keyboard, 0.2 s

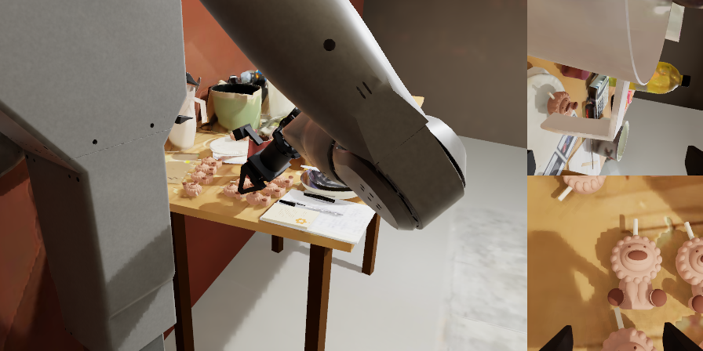R -32 428 927, -55 77 32, 51 0 86, 52. L -197 306 1214, 59 35 73, 20 -94 28, 89. Camera 475, 0 40 92, 100 -1 0

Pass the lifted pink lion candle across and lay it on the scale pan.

R> f2 w5
